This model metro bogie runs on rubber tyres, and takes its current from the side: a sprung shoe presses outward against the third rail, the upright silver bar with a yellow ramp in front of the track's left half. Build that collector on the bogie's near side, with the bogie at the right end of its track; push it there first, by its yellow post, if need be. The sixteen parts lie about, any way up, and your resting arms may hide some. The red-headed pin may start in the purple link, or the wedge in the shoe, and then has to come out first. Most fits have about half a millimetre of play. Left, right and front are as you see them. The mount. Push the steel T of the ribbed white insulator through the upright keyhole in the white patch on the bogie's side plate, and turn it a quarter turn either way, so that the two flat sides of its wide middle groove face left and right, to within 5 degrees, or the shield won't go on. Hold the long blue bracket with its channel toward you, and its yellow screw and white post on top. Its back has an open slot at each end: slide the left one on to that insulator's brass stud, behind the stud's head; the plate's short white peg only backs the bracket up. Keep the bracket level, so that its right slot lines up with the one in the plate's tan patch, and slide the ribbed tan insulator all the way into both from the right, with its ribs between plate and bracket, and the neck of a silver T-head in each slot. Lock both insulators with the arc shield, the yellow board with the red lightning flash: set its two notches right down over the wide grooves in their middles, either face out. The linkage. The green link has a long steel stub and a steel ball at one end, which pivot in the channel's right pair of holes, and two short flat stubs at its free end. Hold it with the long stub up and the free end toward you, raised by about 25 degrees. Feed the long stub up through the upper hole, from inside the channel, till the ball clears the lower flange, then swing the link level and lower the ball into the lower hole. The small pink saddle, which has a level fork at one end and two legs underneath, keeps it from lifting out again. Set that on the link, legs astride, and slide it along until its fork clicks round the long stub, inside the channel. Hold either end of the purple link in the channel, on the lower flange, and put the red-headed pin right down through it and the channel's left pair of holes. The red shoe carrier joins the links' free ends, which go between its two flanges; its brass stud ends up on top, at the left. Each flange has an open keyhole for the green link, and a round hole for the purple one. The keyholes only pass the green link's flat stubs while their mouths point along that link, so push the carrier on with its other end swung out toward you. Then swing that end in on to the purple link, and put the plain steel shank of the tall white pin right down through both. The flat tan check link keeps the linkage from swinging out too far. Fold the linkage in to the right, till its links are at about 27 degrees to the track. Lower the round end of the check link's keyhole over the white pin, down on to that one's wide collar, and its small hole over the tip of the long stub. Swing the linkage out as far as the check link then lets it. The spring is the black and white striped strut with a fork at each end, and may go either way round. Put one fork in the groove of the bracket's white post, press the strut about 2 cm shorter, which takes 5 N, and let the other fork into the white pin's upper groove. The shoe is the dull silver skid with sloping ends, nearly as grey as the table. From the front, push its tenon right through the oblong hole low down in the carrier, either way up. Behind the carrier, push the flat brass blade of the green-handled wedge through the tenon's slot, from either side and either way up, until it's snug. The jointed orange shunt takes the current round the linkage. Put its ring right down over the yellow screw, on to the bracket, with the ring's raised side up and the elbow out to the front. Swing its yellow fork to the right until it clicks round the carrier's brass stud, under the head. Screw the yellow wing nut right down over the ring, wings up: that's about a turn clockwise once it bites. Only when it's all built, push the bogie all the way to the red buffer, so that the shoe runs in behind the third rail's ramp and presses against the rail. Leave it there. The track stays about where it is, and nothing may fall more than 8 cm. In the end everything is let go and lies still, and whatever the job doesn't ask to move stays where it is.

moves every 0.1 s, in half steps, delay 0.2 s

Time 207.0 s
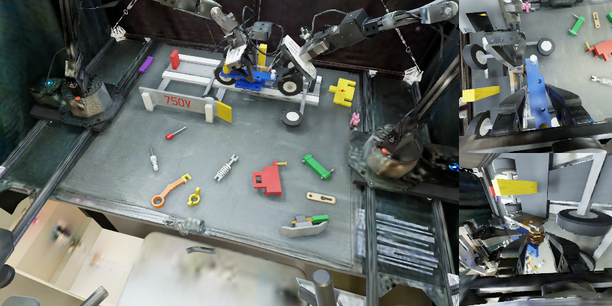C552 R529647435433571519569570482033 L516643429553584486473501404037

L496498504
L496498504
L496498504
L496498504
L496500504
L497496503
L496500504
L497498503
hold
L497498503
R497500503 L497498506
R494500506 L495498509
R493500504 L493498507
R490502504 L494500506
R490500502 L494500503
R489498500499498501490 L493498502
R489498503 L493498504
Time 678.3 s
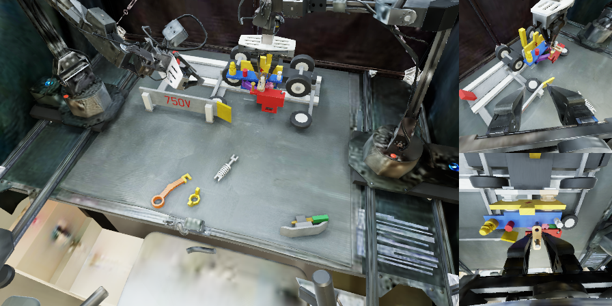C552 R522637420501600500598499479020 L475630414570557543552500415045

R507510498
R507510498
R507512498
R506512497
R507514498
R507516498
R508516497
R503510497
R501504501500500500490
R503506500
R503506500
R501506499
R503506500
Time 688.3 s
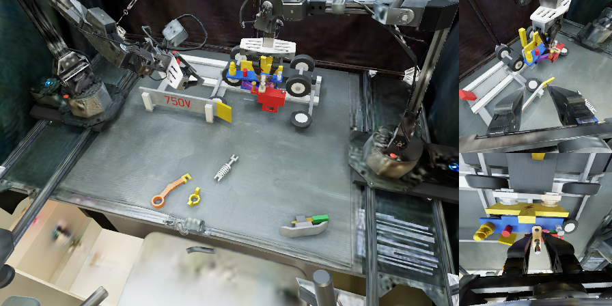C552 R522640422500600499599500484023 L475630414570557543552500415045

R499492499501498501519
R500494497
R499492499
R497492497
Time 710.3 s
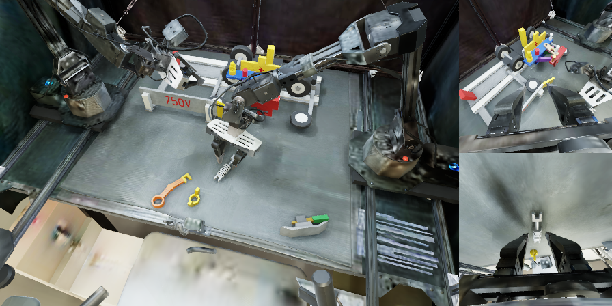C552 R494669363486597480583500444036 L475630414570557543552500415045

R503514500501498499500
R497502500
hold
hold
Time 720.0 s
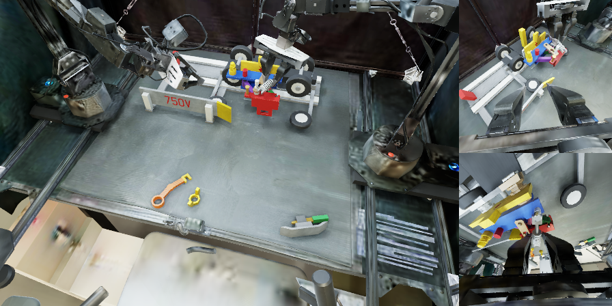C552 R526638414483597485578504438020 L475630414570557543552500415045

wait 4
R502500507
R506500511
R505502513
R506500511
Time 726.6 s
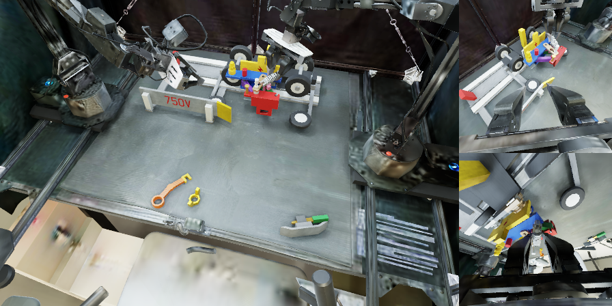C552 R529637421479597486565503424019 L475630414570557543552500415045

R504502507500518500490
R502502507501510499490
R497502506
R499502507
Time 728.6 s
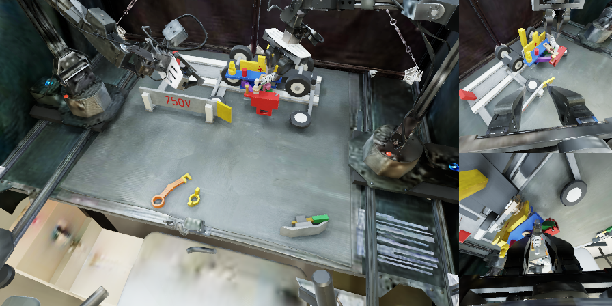C552 R527638420477597487557503418019 L475630414570557543552500415045

R483502495
R483502495
R483502492500496500490
R481502488
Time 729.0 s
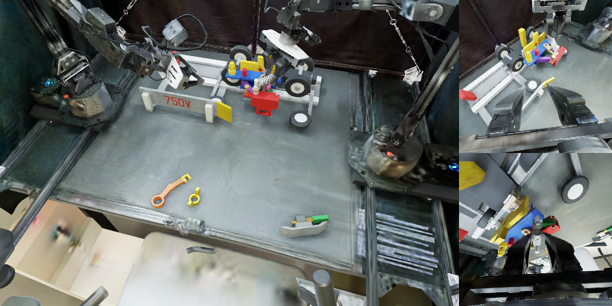C552 R526638419478597488558503419019 L475630414570557543552500415045

R487500490
R493500496
R496500496
R496500496
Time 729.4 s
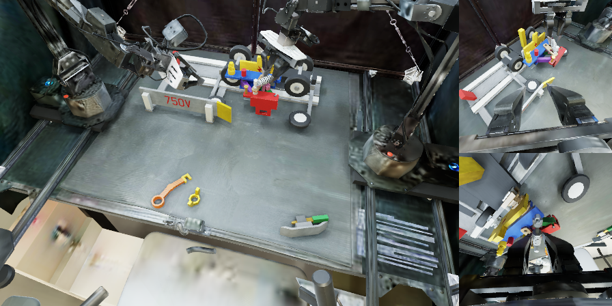C552 R525638419478597488559503419019 L475630414570557543552500415045

R496502496
R496502496
R496500496
R494498497
R496500496
R496500496
R496502496
R496500496
R496500496
R494498497
R496500496
R496496496501500501490
R496490499
R496490499503498503515
R496492499501498501515
R494490497501498501511
R491492486
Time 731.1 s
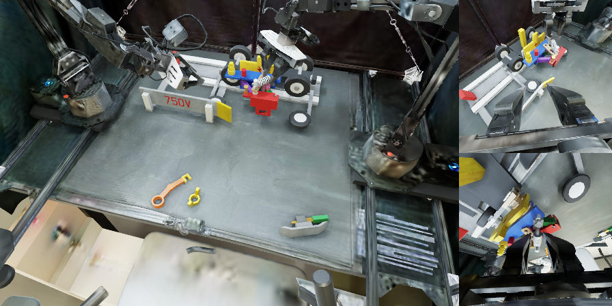C552 R525638421477597489558504418032 L475630414570557543552500415045

R490494479
R490494479
R490494479
R494480483
R495468487499496501500
R500454492
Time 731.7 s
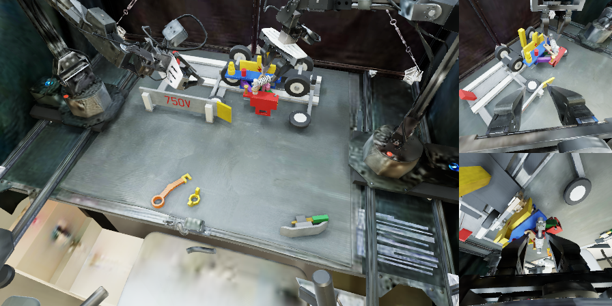C552 R525637421478597490557505418034 L475630414570557543552500415045

R500446492
R501450487
R498456484
R495474479496496502500
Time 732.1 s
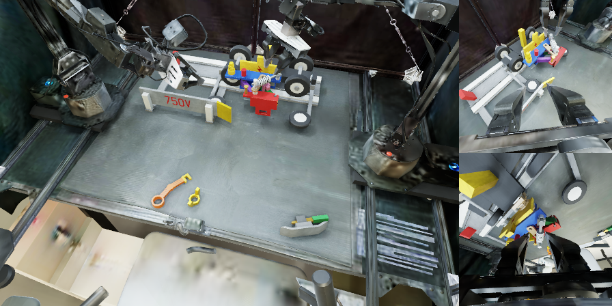C552 R527631423477597491557506418034 L475630414570557543552500415045

R492492476494494500500
R490498476494494500500
R490496476494496500500
R490498476496496499500
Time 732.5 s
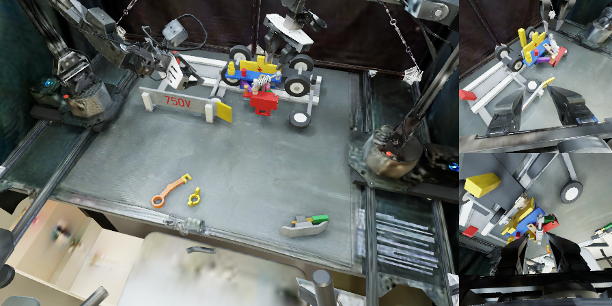C552 R528629423478597490557505418034 L475630414570557543552500415045

R488498478497494500500
R488496478496494502500
R488496478496494502500
R487496476496494502500
R487496476497494500500
R488498478497494500500
R490498476494496500500
R490496476494494500500
R488496478496494502500
R488496478497494500500
R488498478497494500500
R479492444499476501489
R469488407499456501489
R464482372500432503494
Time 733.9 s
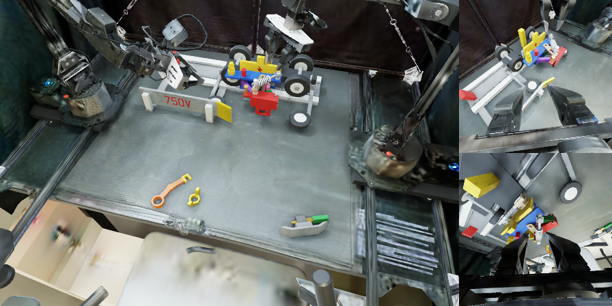C552 R528628422478597490559505419029 L475630414570557543552500415045

R467478352500420503500
R478480349497416503500
R486480349499414504500
R501480351499414504500
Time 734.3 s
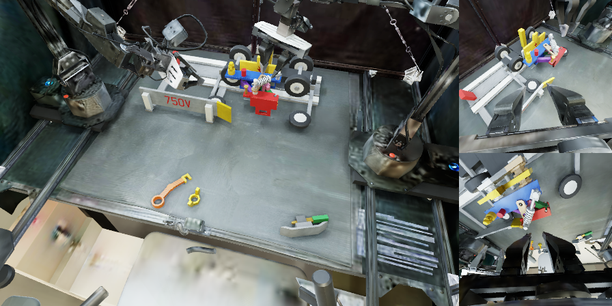C552 R522624402482597484590510457023 L475630414570557543552500415045

R511480353499414504500
R521490357496414504500
R522500361496416504500
R528514364496416504500
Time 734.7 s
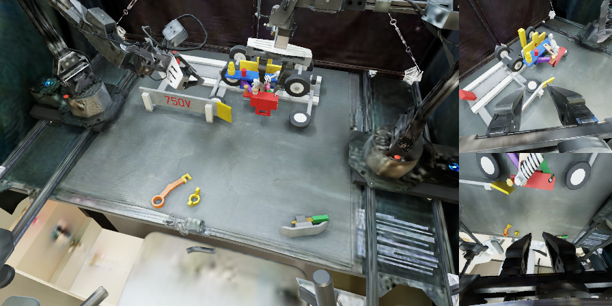C552 R522621384486597479599514499023 L475630414570557543552500415045

R535524365494416503500
R542538369496416504500
R548548374496416504500
R551568377494416503500
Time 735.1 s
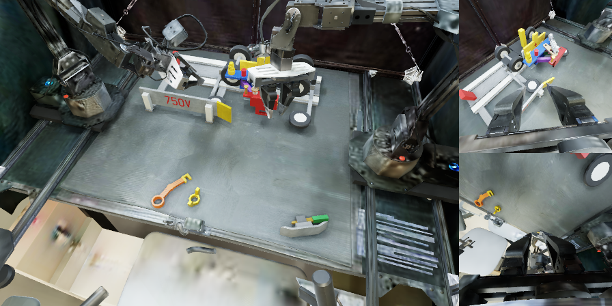C552 R525625364494596474587518547023 L475630414570557543552500415045

R554584377492416500500
R568590385492416500500
R579590393493416502500
R595588403493416502500
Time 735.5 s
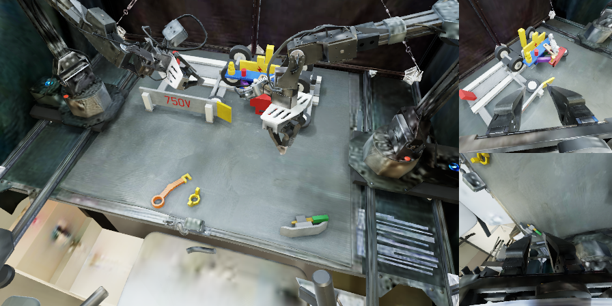C552 R532637347503596472552522582023 L475630414570557543552500415045

R604588411493418502500
R606584424493424499500
R605584437494428497500
R582576451496452496500
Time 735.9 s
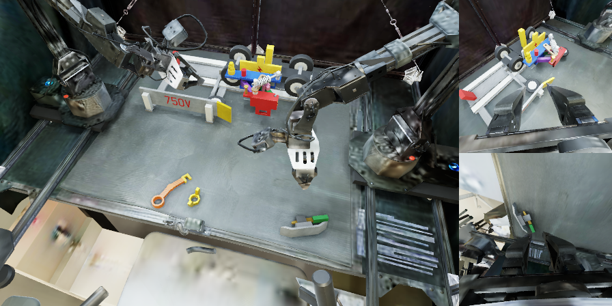C552 R545652334511596474506525597023 L475630414570557543552500415045

R560568463497476494500
R531538477498492496500
R511510486497498497500
R511500486
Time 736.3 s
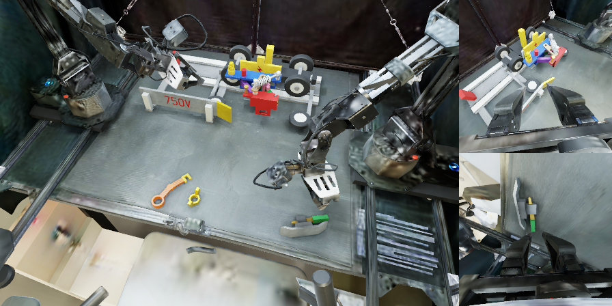C552 R552662329514596475487526596023 L475630414570557543552500415045

R515500487
R515502487
R515502487
R517500485
R517502485498496496500
R515502484
R517500485497496494500
R518500487497496494500
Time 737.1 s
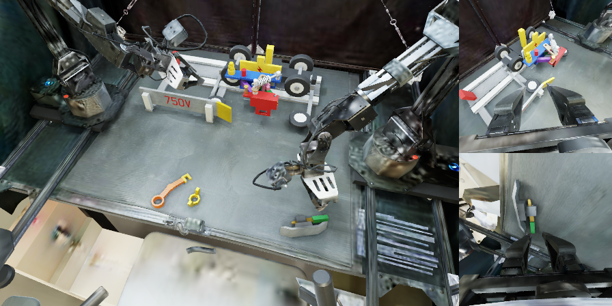C552 R552662329513596475488527596023 L475630414570557543552500415045

R518500487497496494500
R518502487498496496500
R515500487
R519502485498496496500
R525502485498494493500
R531504482498494490500
R535504481498494490500
R536504479498494490500
R538504478498492490500
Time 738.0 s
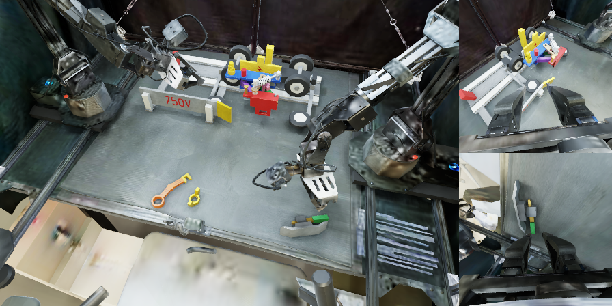C552 R552662329513596475487527596023 L475630414570557543552500415045

R535502478498494490500
R532500481497494492500
R529502481497496492500
R528502485497496492500
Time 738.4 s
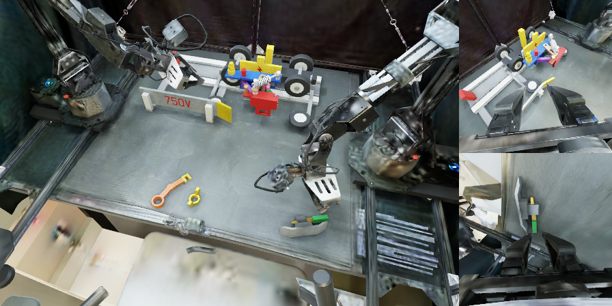C552 R553662327514596474487528595023 L475630414570557543552500415045

R528502485498494493500
R527502487498494493500
R527502487498494493500
R528504488500494492500
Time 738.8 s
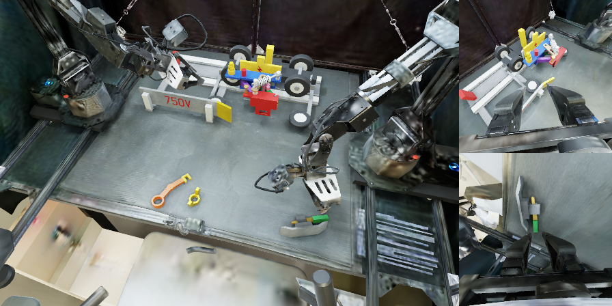C552 R553662327515595474487528595023 L475630414570557543552500415045

R525502485498494493500
R527502487498496493500
R525502485498496493500
R527502487498494493500
R527502487498494493500
R525502485498494493500
R525502485498496493500
R525502485498494493500
R524502487498494493500
R524502487498496493500
R532518484498494493500
R539530479498492490500
R542534479497492489500
R541532481497492489500
R535528484497494492500
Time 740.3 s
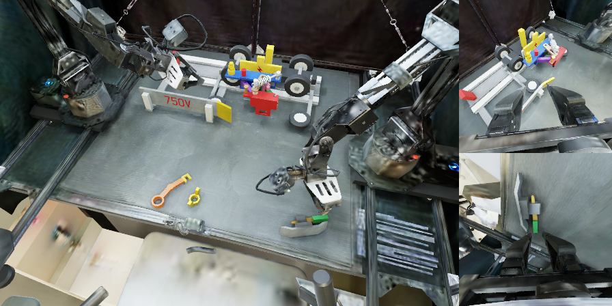C552 R555665326516595473486529595023 L475630414570557543552500415045

R535526484497494492500
R534524482497492492500
R524512484498494493500
R517502485497496494500
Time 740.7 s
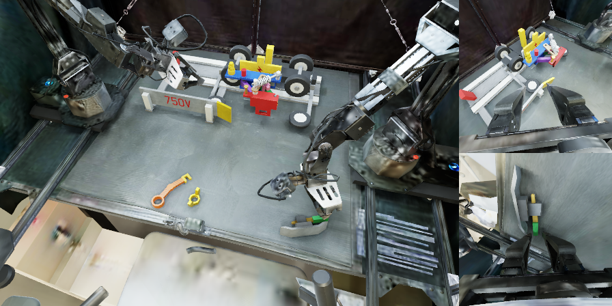C552 R556669326517595472486530594023 L475630414570557543552500415045

R517500485498496496500
R517500485497496494500
R519500485497496494500
R519500485497496494500
R518500487498496496500
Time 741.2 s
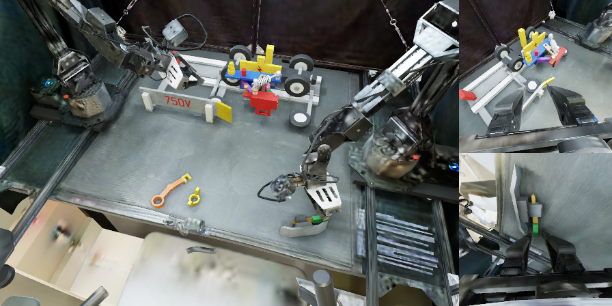C552 R556669325517595472486530594023 L475630414570557543552500415045

R518500487498496496500
R518500487498496496500
R519500485497496494500
R521500487497496494500
R518500487498496496500
R520500488500496494500
R520500488500496494500
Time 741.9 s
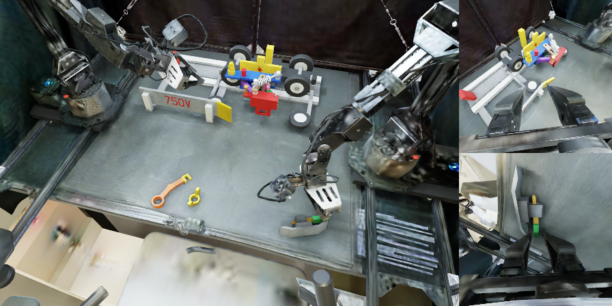C552 R555669325516595472486531594023 L475630414570557543552500415045

R520500488498496493500
R518500487497496494500
R519500485497498494500
R518500487
R520500488498496496500
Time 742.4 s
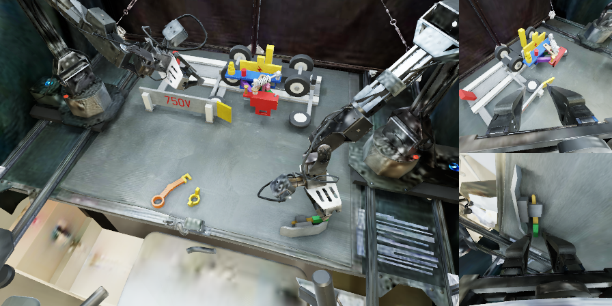C552 R556669325517594472486531594023 L475630414570557543552500415045

R518500490500496494500
R525508488500496492500
R531514485500494492500
R531518485500496492500
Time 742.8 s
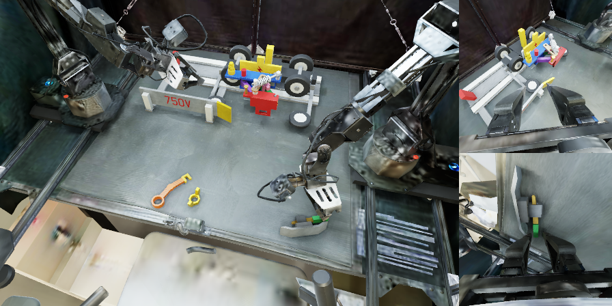C552 R555669325516595472485530594023 L475630414570557543552500415045

R534520485500494492500
R535522484500494492500
R532516484501494493500
R528506485500494494500
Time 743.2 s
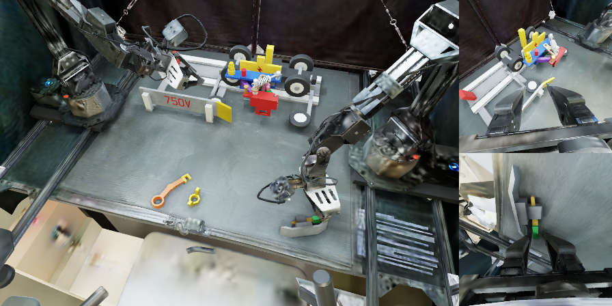C552 R556671325516595472486530594023 L475630414570557543552500415045

R521500487498496496500
R519500485498496496500
R521502487498496496500
R522502488500496494500
R521502487500496494500
R524502487498496493500
R522500485497496494500
R521502487500496494500
R522502488500496494500
R522502488500494494500
R524502487498494493500
R521500487498496496500
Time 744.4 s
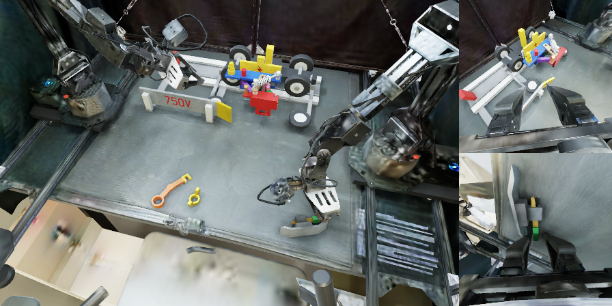C552 R556672325516595472486530594023 L475630414570557543552500415045

R524500487498494493500
R524502487498494493500
R522502488500494494500
R522502488500496494500
R522502488500496494500
R521502487497496494477
R522502485497496494477
R521502487500496494488
R522502488500496494489
R522502488500496494489
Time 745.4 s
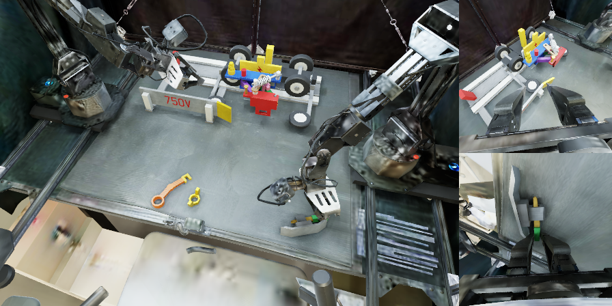C552 R555672325516595472486530594012 L475630414570557543552500415045

R522502488500494494490
R522502488500494494490
R522502488500496494490
R524502487498494493490
R524502487498494493490
R522502488500496494490
R522502488500494494490
R521502487498496496490
R524502487498496493490
R522502488498496493490
R522502488500496494490
R522502488500494494490
R524502487498494493490
R522500485497496494490
R521500487498496496490
R522502488500496494490
R515500495500484494490
R509498503498474496490
R502498507497466494490
R499498510497462494490
R497498509498460496490
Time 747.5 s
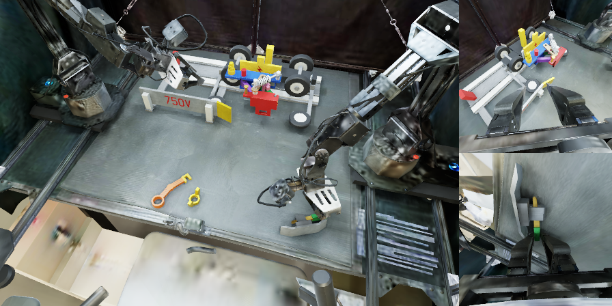C552 R555672327519595474475530592012 L475630414570557543552500415045

R497498509498460496490
R497498509498460496490
R499498510497460494490
R500498508497460494490
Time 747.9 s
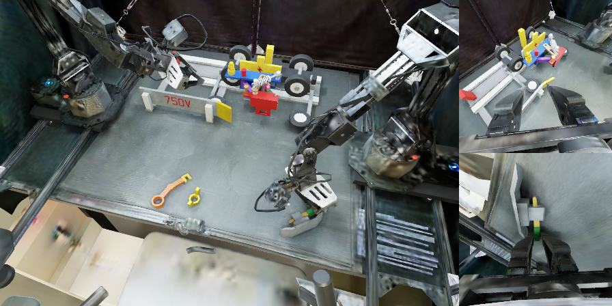C552 R552672331524595480454530584012 L475630414570557543552500415045

R499500510497460494490
R499498507498462496490
R500498506498466496490
R504498498500474494490
